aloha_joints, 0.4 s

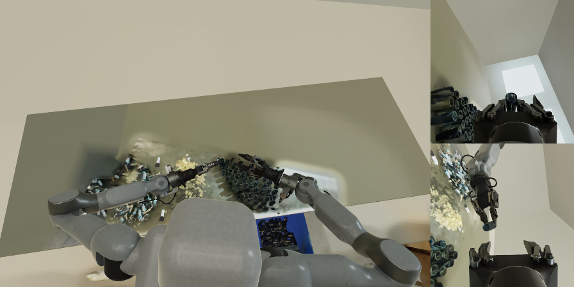R joints 57 4 -123 113 -20 37 24, 406 -120 224, 37 92 -9, 26 -1 96, 71. L joints 22 -30 52 -113 -127 -4 25, 402 -33 185, 49 -87 8, -21 -2 98, 23. Camera 31 -38 1190, 42 3 -91, 10 -99 2
[0.379, -0.530, 0.912, -1.980, -2.212, -0.074, 0.433, 0.26, 0.993, 0.074, -2.150, 1.969, -0.347, 0.647, 0.416, 0.80]

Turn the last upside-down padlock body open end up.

[0.298, -0.530, 0.949, -1.938, -1.954, -0.006, 0.416, 0.00, 0.999, 0.069, -2.148, 1.970, -0.350, 0.647, 0.410, 1.00]
